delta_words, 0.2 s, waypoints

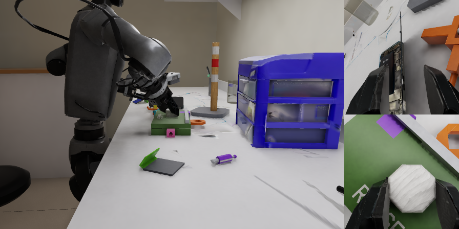R -1 160 777, 47 76 44, 68 0 -73, 38. L -89 136 1020, 94 28 21, -5 68 -73, 30. Camera 208, 0 21 98, 100 0 0

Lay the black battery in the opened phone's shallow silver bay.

R left 1 up 2 tipaway 0 open 13 L right 6 down 10 away 11 tipaway 0 close 16
